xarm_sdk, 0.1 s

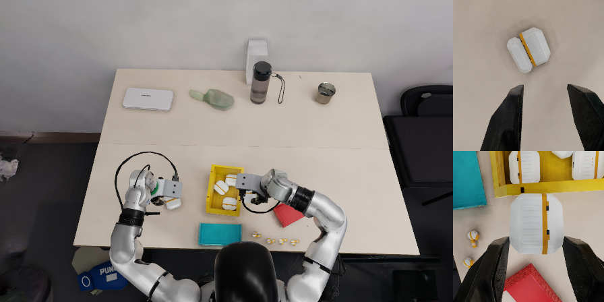R 296 -68 118, 3 30 -95, 97 -24 -4, 43. L 310 235 114, -2 -13 -99, -99 14 0, 37. Camera 49 33 998, 43 -2 -90, -6 -100 -1
right.set_servo_cartesian([296.0, -67.6, 118.4, -177.5, -17.3, 75.4])
right.set_gripper_position(445)
left.set_servo_cartesian([310.2, 235.4, 114.4, -179.8, -7.6, -98.0])
left.set_gripper_position(383)

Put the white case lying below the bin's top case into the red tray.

right.set_servo_cartesian([275.2, -117.2, 125.8, -177.0, -25.4, 79.6])
right.set_gripper_position(297)
left.set_servo_cartesian([310.1, 235.5, 114.3, -179.8, -7.6, -98.0])
left.set_gripper_position(387)
